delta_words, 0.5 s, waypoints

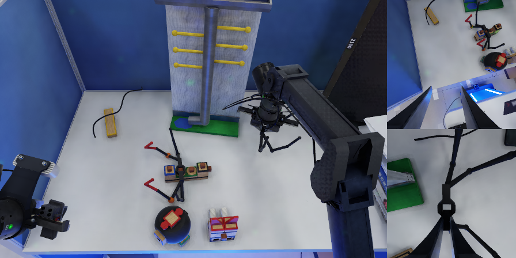R 223 619 530, 10 97 24, 93 0 -37, 12. L -269 488 216, 14 82 55, 97 0 -26, 50. Camera 703, 1 76 65, 100 -1 0

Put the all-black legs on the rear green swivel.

R left 136 up 63 near 110 ccw 19 tipright 1 close 12 L right 0 open 1
